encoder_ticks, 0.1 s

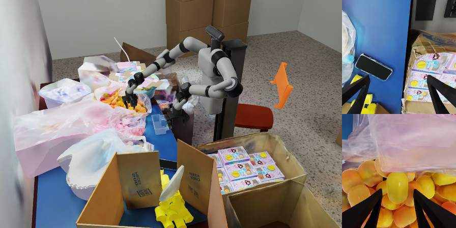R joints -27 48 -36 -97 -33 22 -77, 480 -267 92, 0 1 -100, 100 4 0, 47. L joints -53 73 -74 -141 -6 58 -57, 303 177 198, 0 -1 -100, -100 1 0, 89. Camera 856 1552 1296, -29 -77 -56, -94 35 0
1738,2593,1634,948,1668,2304,1169,47,1444,2878,1201,439,1976,2706,1402,89

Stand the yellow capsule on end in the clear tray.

1741,2587,1632,958,1658,2296,1173,48,1444,2878,1201,439,1976,2706,1402,89
